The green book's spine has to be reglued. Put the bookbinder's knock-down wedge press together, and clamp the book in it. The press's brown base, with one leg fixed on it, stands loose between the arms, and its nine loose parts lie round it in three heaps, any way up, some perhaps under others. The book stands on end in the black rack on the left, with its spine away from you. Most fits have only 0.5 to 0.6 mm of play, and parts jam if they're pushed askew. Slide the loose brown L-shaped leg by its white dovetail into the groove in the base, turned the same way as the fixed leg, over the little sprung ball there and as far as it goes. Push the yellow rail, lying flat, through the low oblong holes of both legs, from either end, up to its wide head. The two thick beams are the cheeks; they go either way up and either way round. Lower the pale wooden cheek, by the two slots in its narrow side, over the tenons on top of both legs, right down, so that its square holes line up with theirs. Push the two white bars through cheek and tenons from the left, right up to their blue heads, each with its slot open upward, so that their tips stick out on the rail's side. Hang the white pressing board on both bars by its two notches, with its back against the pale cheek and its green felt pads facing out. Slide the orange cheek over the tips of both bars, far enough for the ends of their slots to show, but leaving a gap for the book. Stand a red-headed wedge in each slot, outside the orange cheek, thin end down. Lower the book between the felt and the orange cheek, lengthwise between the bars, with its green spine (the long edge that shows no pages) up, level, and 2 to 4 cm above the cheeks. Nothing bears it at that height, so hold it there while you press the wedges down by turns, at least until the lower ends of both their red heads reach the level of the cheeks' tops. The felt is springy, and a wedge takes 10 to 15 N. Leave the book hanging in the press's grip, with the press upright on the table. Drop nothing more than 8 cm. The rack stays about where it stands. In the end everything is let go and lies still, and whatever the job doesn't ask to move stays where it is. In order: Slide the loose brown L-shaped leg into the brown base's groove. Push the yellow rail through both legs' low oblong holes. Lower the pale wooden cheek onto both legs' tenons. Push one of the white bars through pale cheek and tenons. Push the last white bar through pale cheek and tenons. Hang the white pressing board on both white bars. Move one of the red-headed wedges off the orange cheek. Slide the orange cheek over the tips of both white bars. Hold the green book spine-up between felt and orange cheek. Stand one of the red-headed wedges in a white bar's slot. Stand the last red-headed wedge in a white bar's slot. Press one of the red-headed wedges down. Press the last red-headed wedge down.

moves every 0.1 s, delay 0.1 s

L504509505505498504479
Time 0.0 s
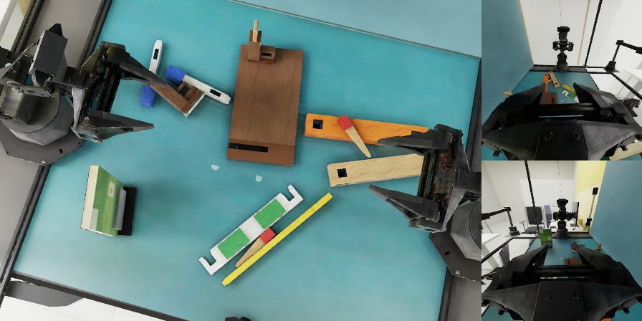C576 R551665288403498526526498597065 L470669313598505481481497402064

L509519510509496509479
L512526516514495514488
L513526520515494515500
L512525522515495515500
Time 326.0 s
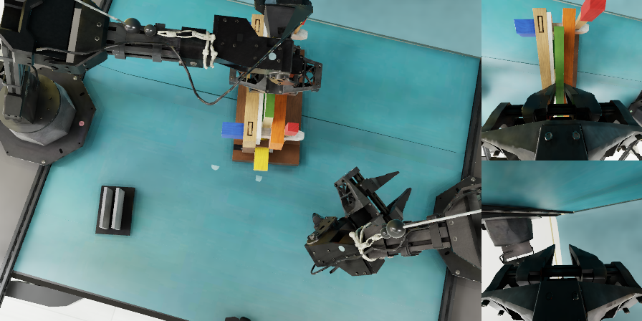C576 R580712290578527557443493582031 L515700335499597525600503493015

R524508487495525501500
R522507485495525501500
R519507484495525501500
R517506483495524501500
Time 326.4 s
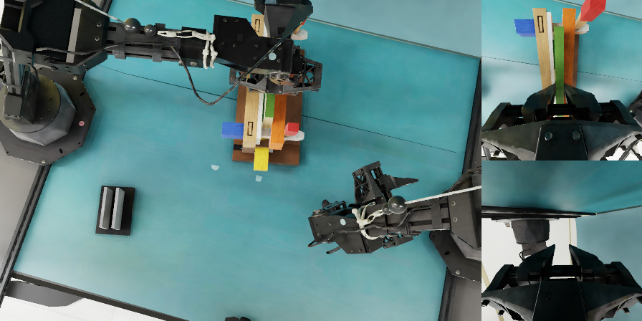C576 R587714286590531531468497595031 L515700335499597525600503493015

R514505483496524501500
R512504483496524501500
R509504482496525501500
R507503482496525501500
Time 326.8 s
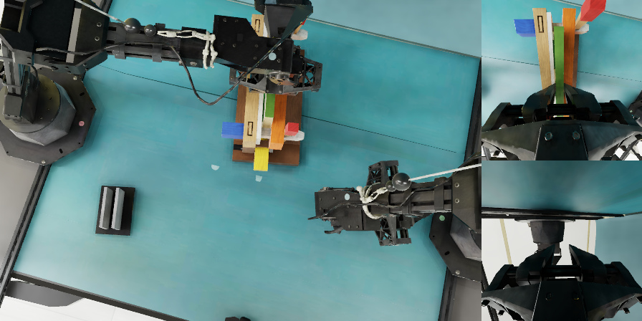C576 R591715280594534504496501600031 L515700335499597525600503493015

R504503482496524500500
R502503482496524500500
R499502483496525500500
R497501484496525501500
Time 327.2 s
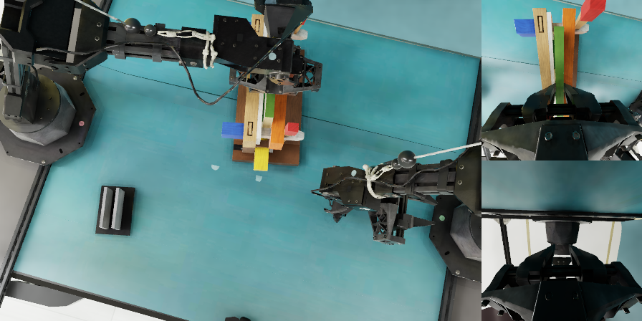C576 R592716276592535480520504598031 L515700335499597525600503493015

R495500485496525501500
R493500485496525501500
R491500487496524500500
R490500490496521500500
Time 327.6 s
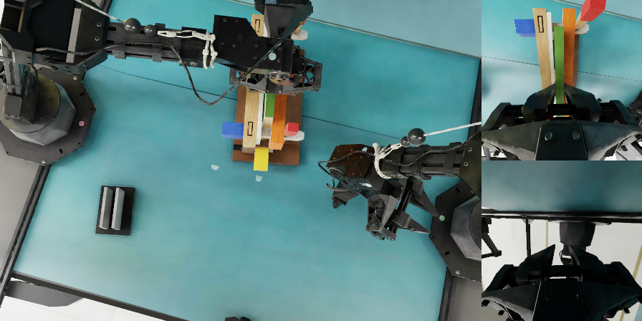C576 R590716271580535451549509586031 L515700335499597525600503493015

R491500492497517500500
R491499493497515500500
R491499494497515500500
R491499494497515500500
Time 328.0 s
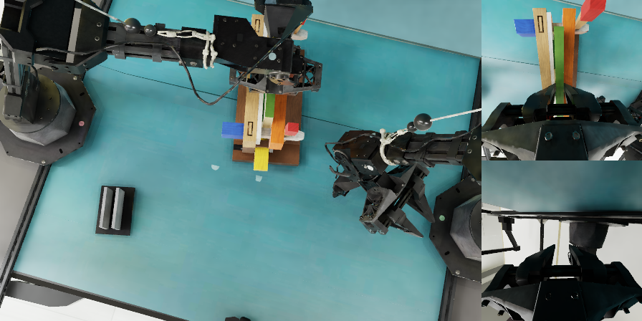C576 R588715269570534437563511577031 L515700335499597525600503493015

R492500495498513500500
R495500496498509500500
R497500497499505499500
R498501498499503499500
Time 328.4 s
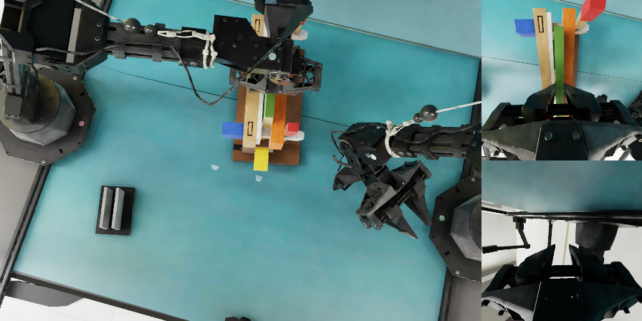C576 R585715268561533428573513567031 L515700335499597525600503493015

hold
R499501499
R499501498
hold
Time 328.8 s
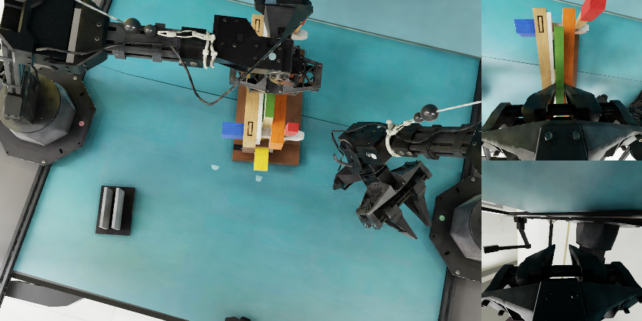C576 R585715268560533427574513566031 L515700335499597525600503493015

R493500499498509500500
R487498498497517500500
R482497500497522500500
R480496501497523500500
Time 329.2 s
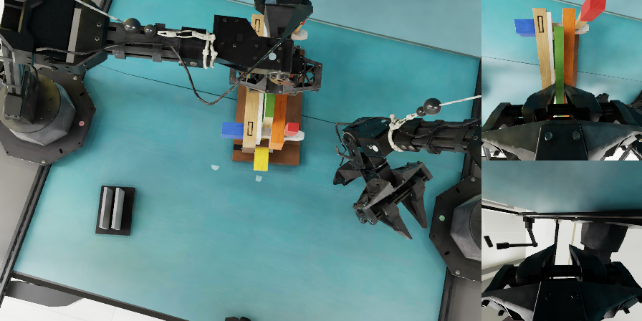C576 R582714267550532419582514556031 L515700335499597525600503493015

R479495503497523501500
R478495505497523501500
R477494507497523501500
R477494509497523501500
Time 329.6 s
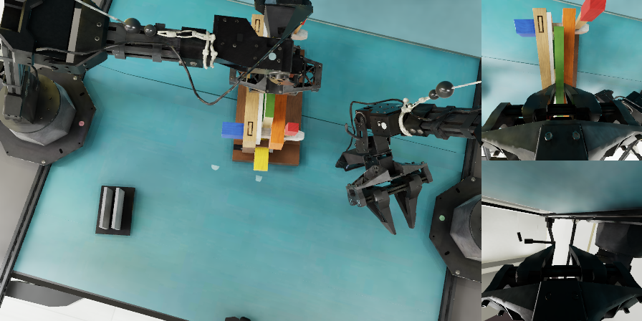C576 R575713269525528407594516530031 L515700335499597525600503493015

R476493512497523502500
R476492514497523502500
R476492518497524502500
R476492519496524502500
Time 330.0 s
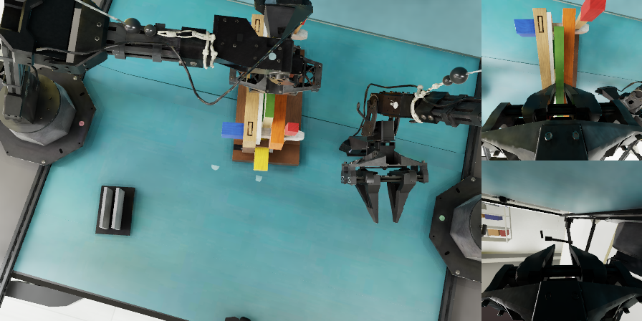C576 R566711273498525403598517502031 L515700335499597525600503493015

R477491522496523502500
R478491524496523502500
R479492527496523501500
R479491530497523501500
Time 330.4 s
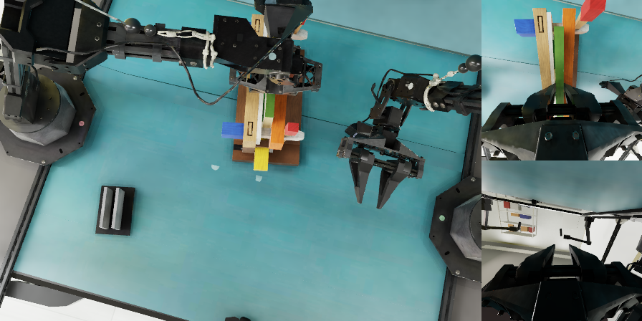C576 R559709281470520406595518474031 L515700335499597525600503493015

R480490533497523502500
R481490535497524502500
R483490538496524503500
R484490539496523503500
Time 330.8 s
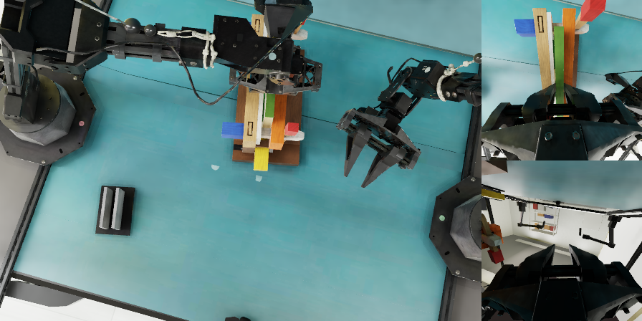C576 R552706293445515418583517447031 L515700335499597525600503493015

R486489541496523503500
R488490543496522503500
R492493531498515502500
R493492532498515502500
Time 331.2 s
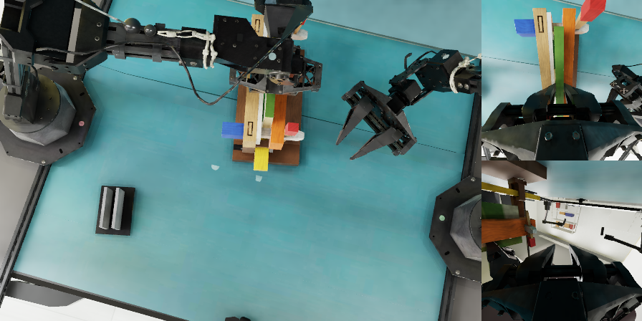C576 R548703304427510433568515428031 L515700335499597525600503493015

R493492537497517502500
R494492533498514503500
R496492536498515503500
R495491539498516503500
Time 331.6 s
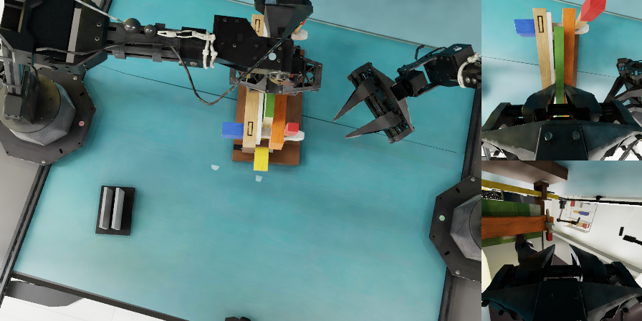C576 R547701316415505448552512415031 L515700335499597525600503493015

R496492536498514503500
R498491538498515503500
R498491541497516503500
R499491540498515503500
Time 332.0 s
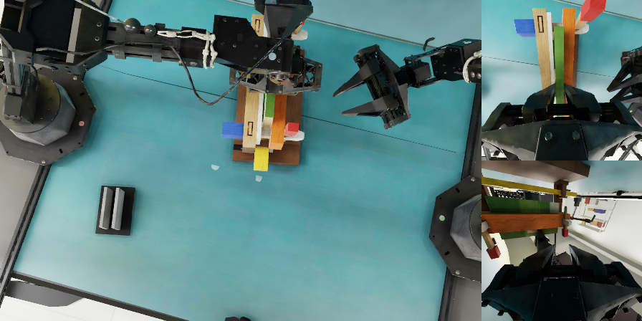C576 R546699327407501464536509407031 L515700335499597525600503493015

R499491541499514504500
R500490543498515504500
R500490542498515504500
R498489543498515504500
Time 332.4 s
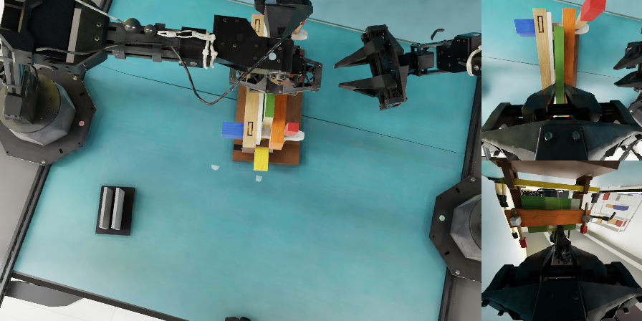C576 R546697340402497481519506402031 L515700335499597525600503493015

R497489545498514504500
R496489543498513504500
R497491531499509504500
R493491525500507503500
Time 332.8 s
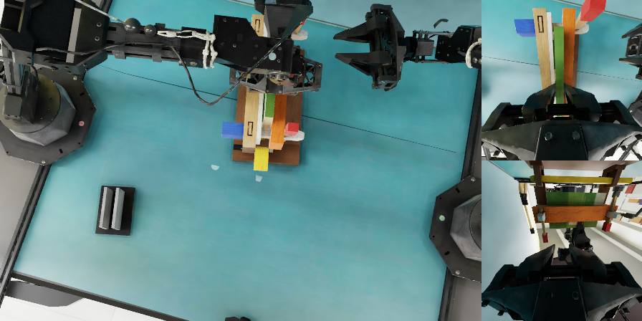C576 R546695352400494496504502400031 L515700335499597525600503493015

R490492523500505503500
R489492521500504502500
R488492516500503502500
R489493509
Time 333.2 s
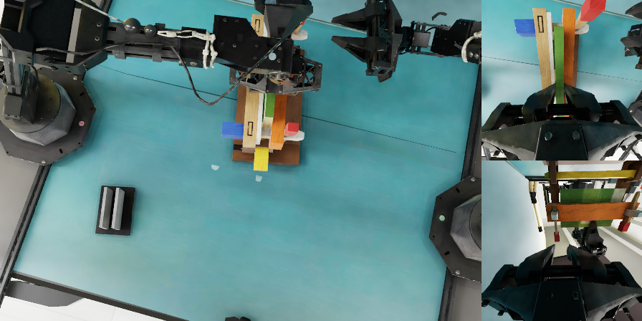C576 R545694361400491504496500400031 L515700335499597525600503493015

R489494507
R488493506
R488492506502500502500
R488492506
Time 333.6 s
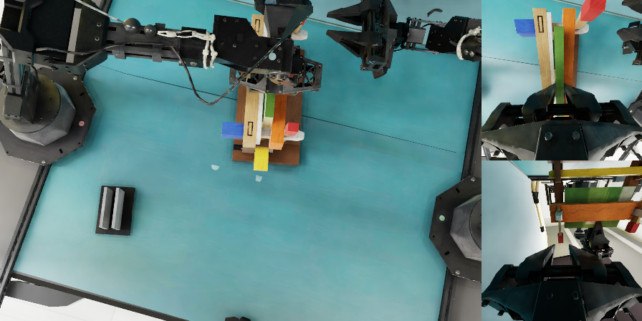C576 R542694364401491507493498400031 L515700335499597525600503493015

R488492505
R489493505
R491493504
R493493502
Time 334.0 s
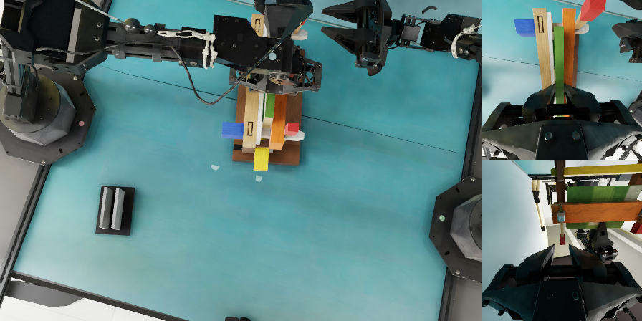C576 R540694365401490507493498400031 L515700335499597525600503493015

R494494501
R494493501
R494493501
R494493501
R496494500
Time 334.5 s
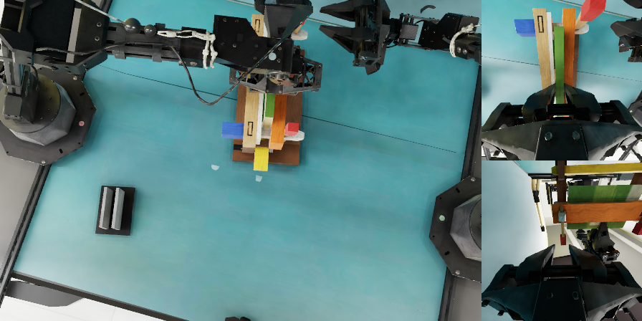C576 R539693365401490507493499400031 L515700335498597525600503493015

R498496500
hold
R500498501
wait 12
R492498499
R485496498
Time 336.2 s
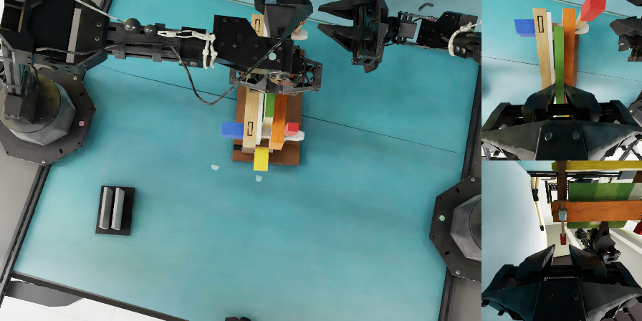C576 R538692366401489506494500400031 L515700335498597525600503493015

R482495498501500499500
R487495499
R490496501
R492496502
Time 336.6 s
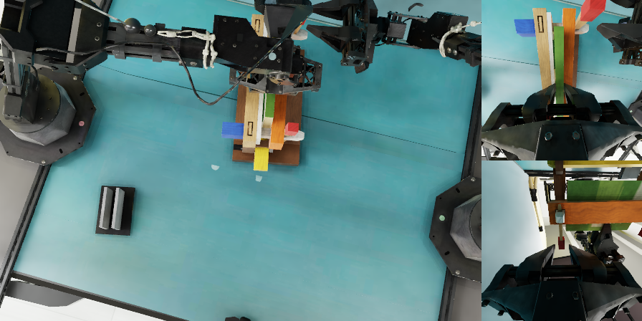C576 R533691365401490506494500400031 L515700335498597525600503493015

R491497502
R492497501
R492498501
R492500502
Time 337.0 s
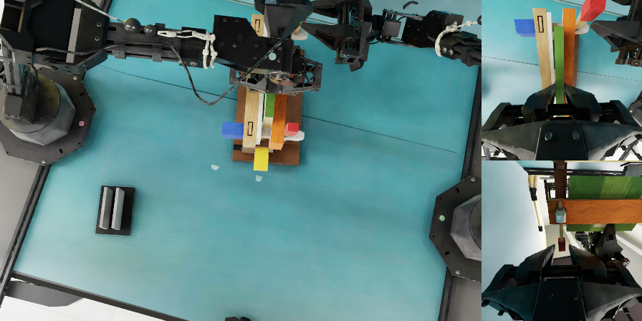C576 R530690365401490506494501400031 L515700335498597525600503493015

R494501502
R497502502
R499503501
R500502502
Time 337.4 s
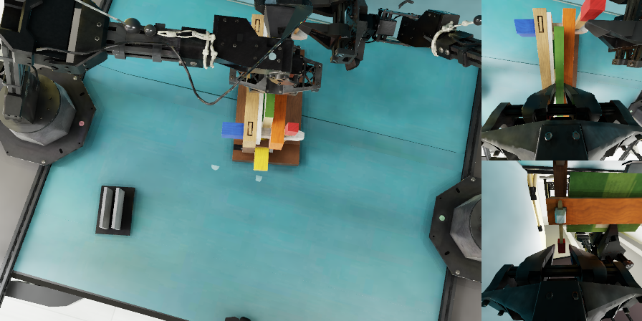C576 R528689365401489506494501400031 L515700335498597525600503493015

R501503502
R501503502
R500502501
hold
hold
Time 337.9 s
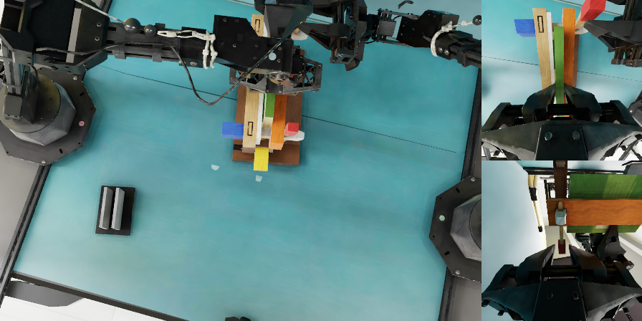C576 R528690365401490506494501400031 L515700335498597525600503493015

R500500500499501500468
R500500500500500500468
R500500500500500500482
R500500499500500500486
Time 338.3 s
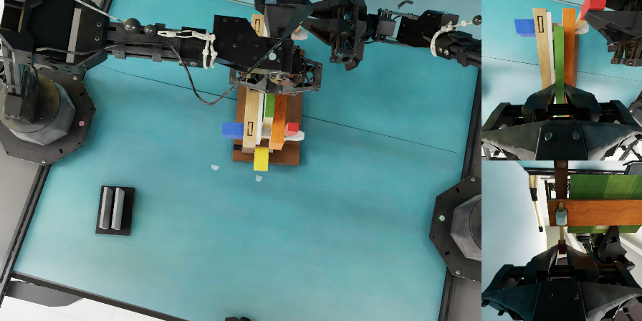C576 R528690366401490507493501400015 L515700335498597525600503493015

R500499499500500500486
R500500499500500500486
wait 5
R501502500
R502504500499500501490
R503506501
R503509501498500501490
R503513501
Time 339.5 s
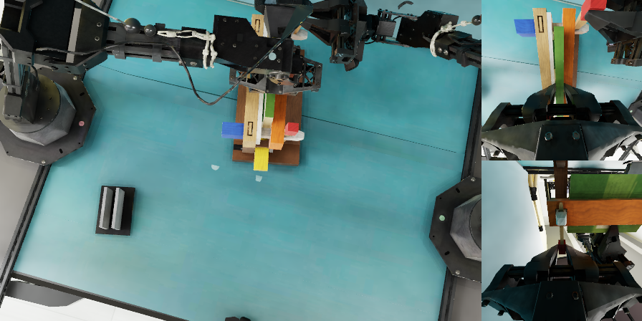C576 R528690366401489507493500400015 L515700335498597525600503493015

R501515500
R501517500
R501518501
R500520500
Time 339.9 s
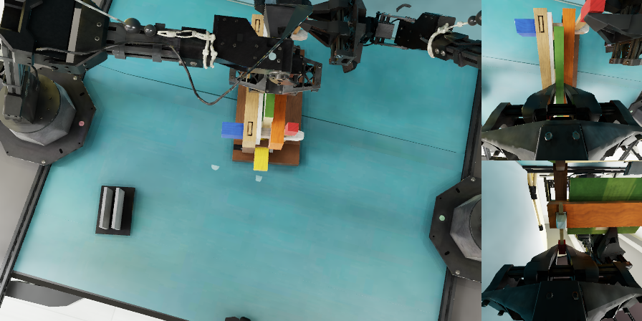C576 R528692366401486507493500400015 L515700335498597525600504494015

R500522500498501497490
R500523500498501497490
R500524500498500497490
R501525500498500497490
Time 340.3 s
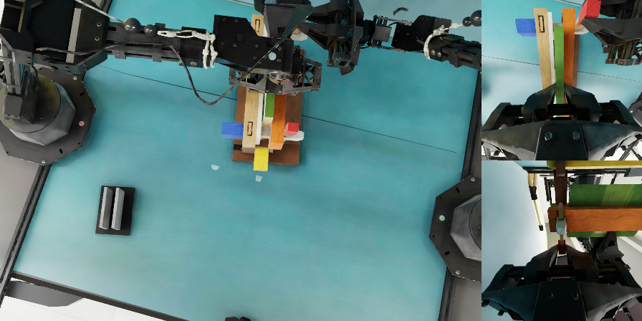C576 R528694366401486507493500400015 L515700335498597525600504494015

R501526500498500497490
R500528500498500496490
R501529500498500496490
R501531500498500496490
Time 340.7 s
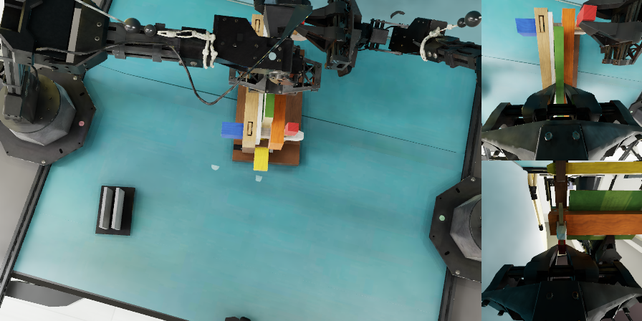C576 R527696365401484507493501400015 L515700335498597525600504494015

R501532500497500496490
R501533500496500495490
R502534500497500495490
R502533500497500494490
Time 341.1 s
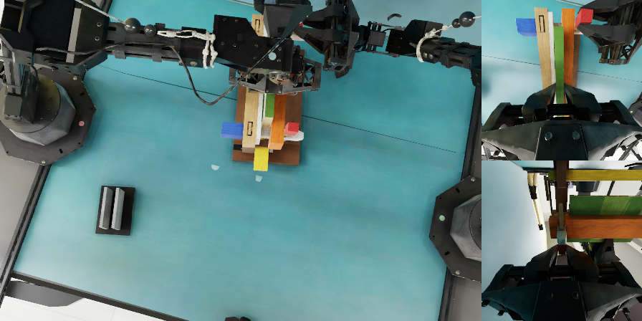C576 R527698366402483507493501400015 L515700335498597525600504494015

R502535500496500494490
R502536499496500494490
R502536500496500494490
R502535499495500494490
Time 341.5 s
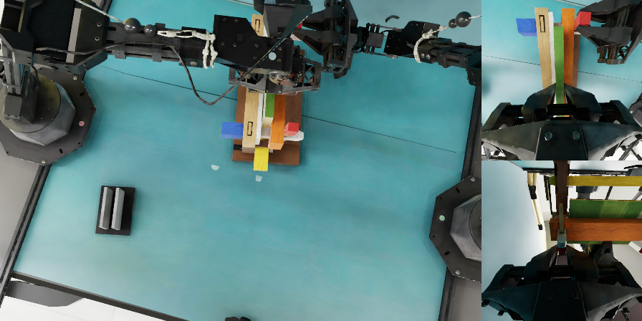C576 R526699366402482506493502400015 L515700335498597525600504494015

R502533499496500493490
R503532499496501493490
R503532499496501493490
R502532499496500493490
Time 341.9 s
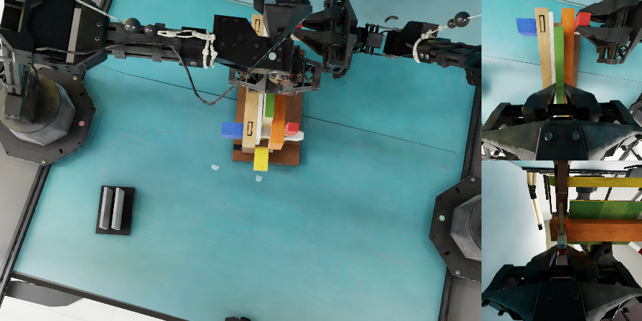C576 R526700366402482506494502400015 L515700335498597525600504494015

R503532500496501493490
R502531500496501493490
R502533499495500493490
R502532500495501493490
R502532500495501493490
R502532499496500493490
R503531500496501493490
R502532499495500493490 L502499500
R502527500496500494490
R502521500497500496490
R502517501498501497490
R502512500498501497490
R501507500499500498490
R501503500499500499490
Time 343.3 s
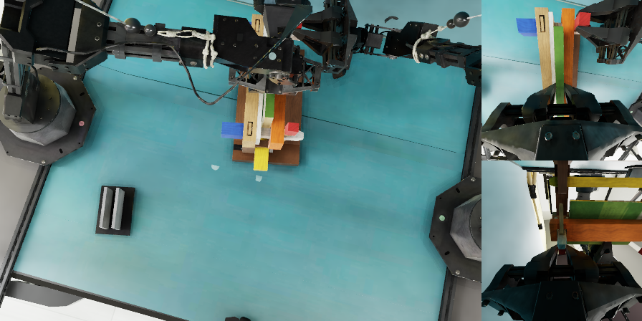C576 R526700366402481506493502400015 L515700335498597525600504494015

R501503500
R501504500
R501504500
R501505500
R502504501
R502504501
R501504500
R501503500
R501503500
R501503500
R501504501 L502499500
R501503500
R501504500
R501504500
R501503501
R501504501
R501504500
R501504500
R501503500
R501504500
R501504500
R501504500
R501503500
R501504500
R501504500500500499515
R501504501500501499515
R501504500500501499512
R502502501
hold
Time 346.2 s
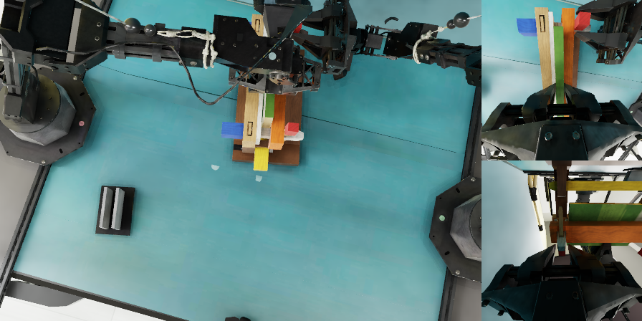C576 R526701365402483506493502400028 L515700335498597525600504494015

hold
hold
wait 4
R511501500
R521504499
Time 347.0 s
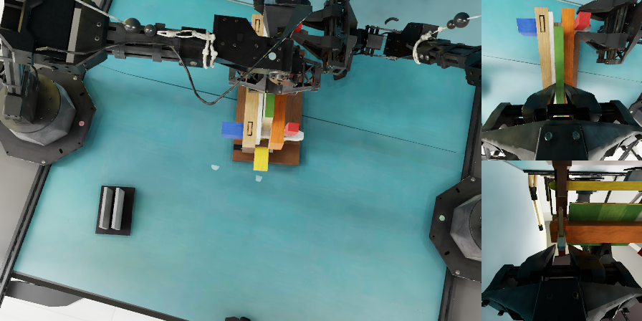C576 R527701365402483507493502400028 L515700335498597525600504494015

R533503497
R539500493501499500500
R533495493
R528489484504496499500
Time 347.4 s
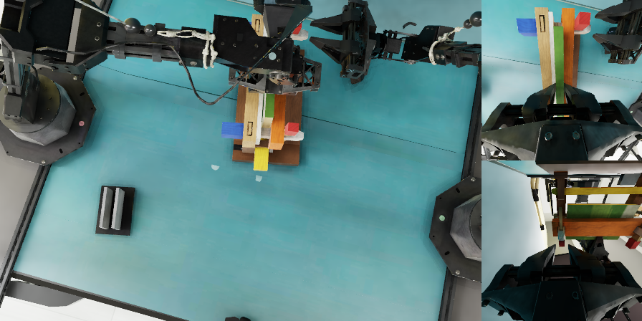C576 R538703365402483507493501400028 L515700335498597525600504494015

R525485476506494498500
R526483469507493497500
R519486479505496498500
R512488474507493498500
